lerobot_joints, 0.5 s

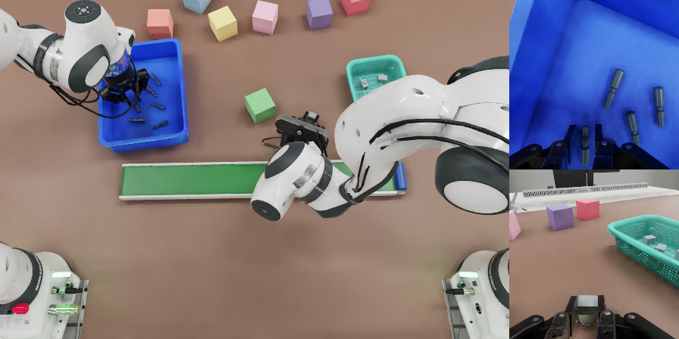R joints 55 40 10 -117 -86 108 155, 418 -132 31, 83 -35 -43, -39 -92 1, 23. L joints -10 23 -9 -133 10 156 -58, 489 353 21, -1 1 -100, 51 -86 -1, 22. Camera -86 0 1038, 34 2 -94, 0 -100 -2
{"right_j1.pos": 55.2, "right_j2.pos": 40.1, "right_j3.pos": 9.8, "right_j4.pos": -116.7, "right_j5.pos": -85.6, "right_j6.pos": 108.4, "right_j7.pos": 155.1, "right_grip.pos": 27, "left_j1.pos": -10.4, "left_j2.pos": 23.0, "left_j3.pos": -9.0, "left_j4.pos": -132.5, "left_j5.pos": 9.6, "left_j6.pos": 155.8, "left_j7.pos": -58.3, "left_grip.pos": 25}

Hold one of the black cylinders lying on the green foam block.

{"right_j1.pos": 55.3, "right_j2.pos": 41.4, "right_j3.pos": 9.7, "right_j4.pos": -115.9, "right_j5.pos": -86.0, "right_j6.pos": 108.4, "right_j7.pos": 156.1, "right_grip.pos": 0, "left_j1.pos": -10.4, "left_j2.pos": 23.0, "left_j3.pos": -9.0, "left_j4.pos": -132.5, "left_j5.pos": 9.6, "left_j6.pos": 155.8, "left_j7.pos": -58.3, "left_grip.pos": 26}
